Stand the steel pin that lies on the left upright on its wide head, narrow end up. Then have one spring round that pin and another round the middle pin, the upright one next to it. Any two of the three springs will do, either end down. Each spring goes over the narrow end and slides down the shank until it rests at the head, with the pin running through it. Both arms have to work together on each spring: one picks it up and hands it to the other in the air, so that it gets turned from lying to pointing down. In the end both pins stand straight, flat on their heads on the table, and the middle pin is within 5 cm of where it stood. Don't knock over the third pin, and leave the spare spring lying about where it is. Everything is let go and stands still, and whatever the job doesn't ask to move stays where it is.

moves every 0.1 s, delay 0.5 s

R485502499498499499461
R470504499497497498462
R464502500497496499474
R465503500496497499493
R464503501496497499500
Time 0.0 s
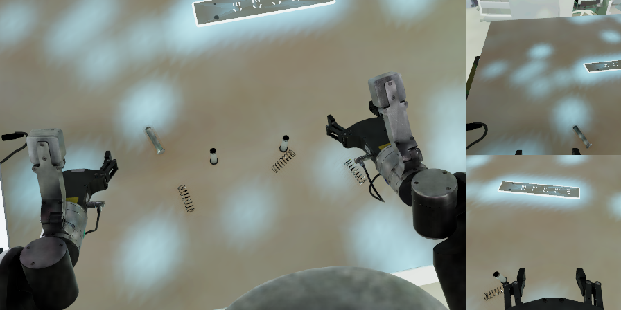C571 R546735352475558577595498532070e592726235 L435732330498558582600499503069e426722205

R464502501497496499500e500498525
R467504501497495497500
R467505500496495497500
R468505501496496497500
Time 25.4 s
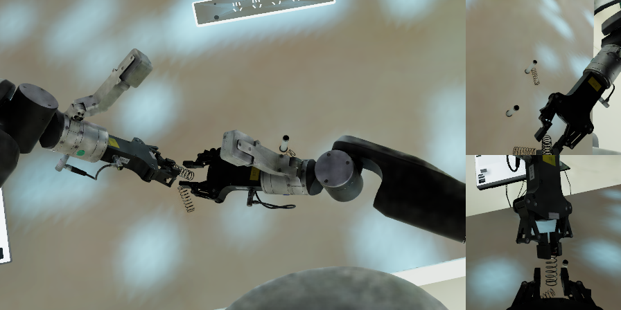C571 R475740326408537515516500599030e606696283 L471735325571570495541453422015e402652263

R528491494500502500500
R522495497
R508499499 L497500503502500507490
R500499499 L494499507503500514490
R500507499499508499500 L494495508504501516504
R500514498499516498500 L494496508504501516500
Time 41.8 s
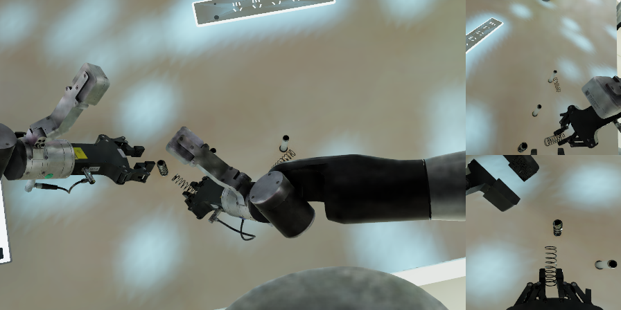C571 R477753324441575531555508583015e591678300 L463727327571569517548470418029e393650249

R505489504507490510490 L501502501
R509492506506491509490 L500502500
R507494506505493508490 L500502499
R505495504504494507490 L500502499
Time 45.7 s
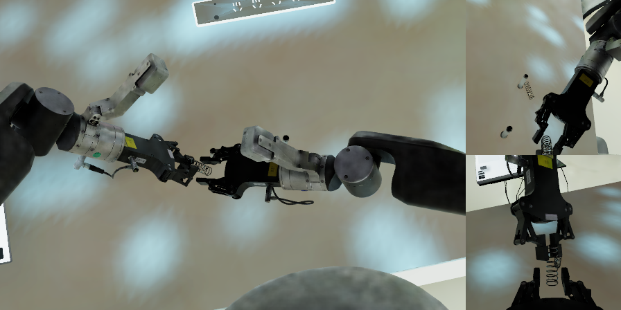C571 R483740327408537514516500599030e609676290 L479735326575566497532459415016e403654264

R522524499498519498500 L509496511504501516490
R519524498498518498500 L508496510503501516490
R519524498498518498500 L508496510504501517490
R511514497498510499500e502512492 L509496511504501517490e522491513
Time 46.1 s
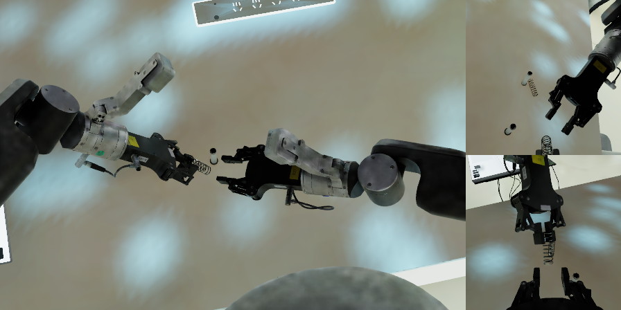C571 R494740328412538527529499596030e616675285 L480735328568574498537464415016e405652266

R501506495e502507494 L510496510503501516490e525492514
L511496511504500516490
L509496511504501517490
L509501510503501514490
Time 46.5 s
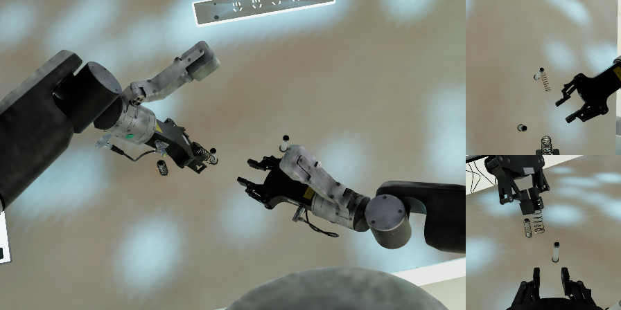C571 R504750330425541551555499583030e619678281 L482734333547588501545477413016e413645271

L506507509503500512490
L504508505502500509490
L503509501500501504490e515495503
L500509500e509494501
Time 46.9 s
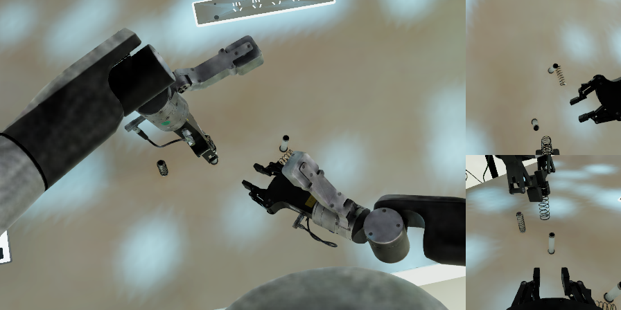C571 R503751329425542551556500583030e619680280 L486733337524597504548492413016e423642277

L497506502
L498506501
L499507500
L499508499
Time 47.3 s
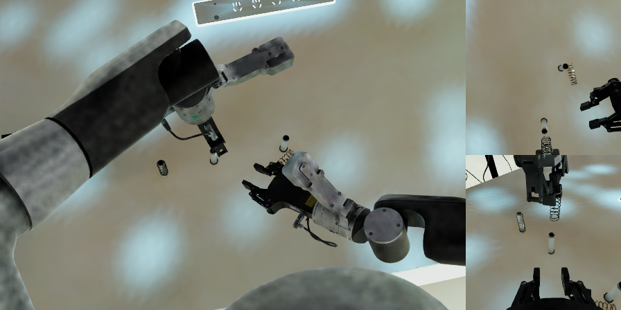C571 R504751329425542551556500583030e619680280 L488736340513599506548499412016e432641281

L500505500
L500502500e503496500
Le502496500
L498499501
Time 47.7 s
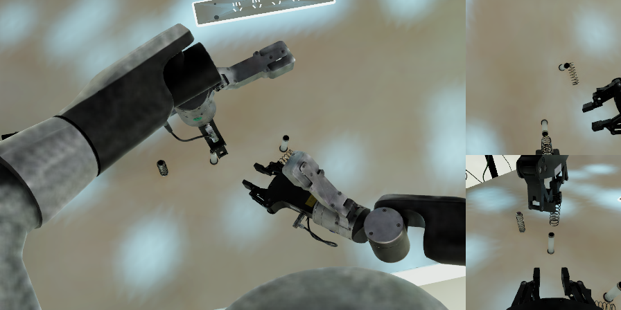C571 R504751329425542551556500583030e619680280 L487738340512599506548500412016e434640281

hold
hold
hold
hold
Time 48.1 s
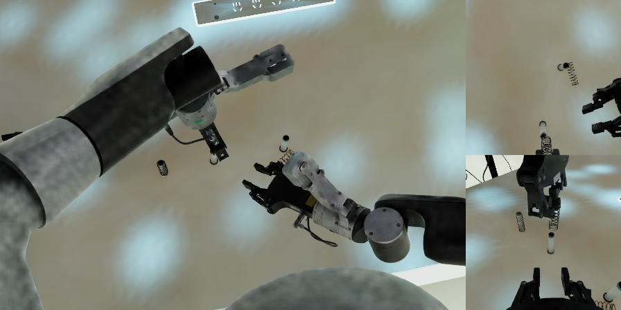C571 R504751329425542551556500583030e619680280 L488740340512599506548499412016e435641281

L498502500
L497505500
L497505500
L498506500
L498507500
L498508499
L499508499
L499508500
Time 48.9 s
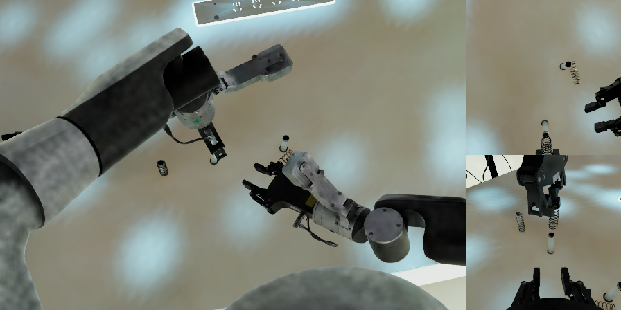C571 R504751329425542551556500583030e619680280 L486740340512599507548500412016e435641281

L500508500
L500508499
L500507499
L500507499
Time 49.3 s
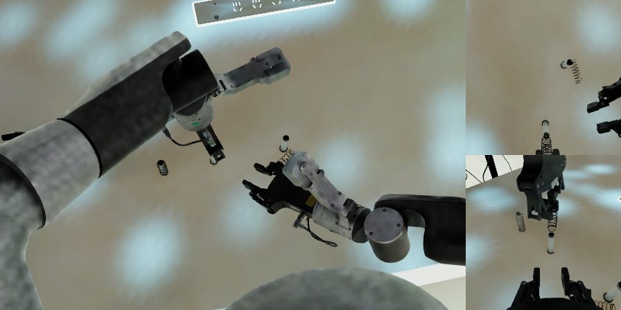C571 R504751329425542551556500583030e619680280 L486743340512599506548500412016e435642282

L500508500
L501509499
L500509499
L500508499
